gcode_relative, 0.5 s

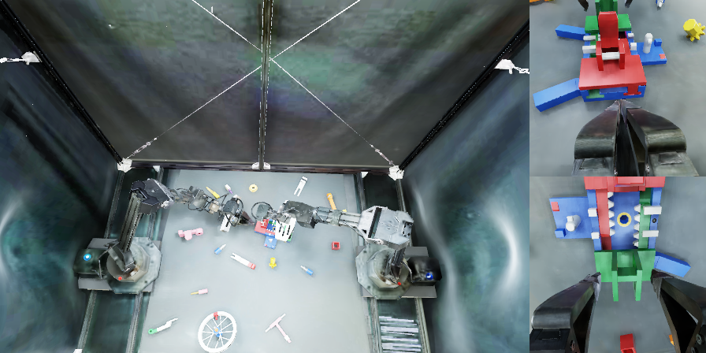R 144 -104 61, -1 -1 -100, 96 -28 0, 47. L 179 34 15, -28 -88 -37, -95 30 -1, 0. Camera -202 5 1269, 43 -2 -90, 2 -100 3

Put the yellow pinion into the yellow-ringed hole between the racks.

T1 G91 G1 X-5.7 Y4.1 Z40.1 A3.6 B4.5 C10.9 S47.8
T2 G91 G1 X-1.0 Y-0.5 Z0.9 A-0.2 B0.2 C0.0 S0.0
